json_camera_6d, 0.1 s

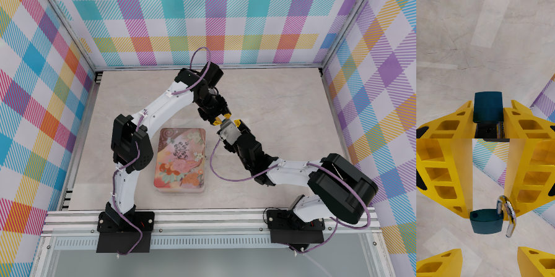R 86 -42 884, -31 -67 68, 74 -61 -27, 44. L 56 -74 873, 52 41 75, 80 -53 -26, 24. Camera 913, -1 -45 -89
{"right": {"position": [0.086, -0.042, 0.884], "rotation": [-0.593, -0.420, -0.687, 0.744, -0.612, -0.268], "gripper": 0.044}, "left": {"position": [0.056, -0.074, 0.873], "rotation": [-0.293, -0.738, 0.608, 0.804, -0.535, -0.261], "gripper": 0.024}}

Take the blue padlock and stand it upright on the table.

{"right": {"position": [0.079, -0.051, 0.885], "rotation": [-0.587, -0.397, -0.705, 0.738, -0.621, -0.264], "gripper": 0.045}, "left": {"position": [0.055, -0.073, 0.877], "rotation": [-0.295, -0.737, 0.609, 0.810, -0.531, -0.251], "gripper": 0.000}}
